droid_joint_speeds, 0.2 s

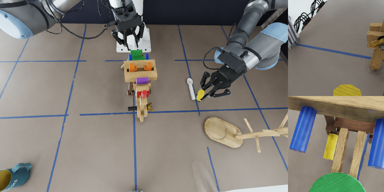R joints 27 -41 115 -111 104 59, 362 -3 285, 10 17 -98, 26 -96 -14, 42. L joints -55 -109 -87 -163 -120 -8, 607 289 240, 42 -61 -67, -90 -40 -19, 22. Camera 807 5 703, -41 7 -91, 6 100 5

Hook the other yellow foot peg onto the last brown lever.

[0.00, 0.00, 0.00, 0.00, 0.00, 0.00, 0.52, 0.03, -0.14, 0.18, -0.90, 0.01, -0.87, 1.00]
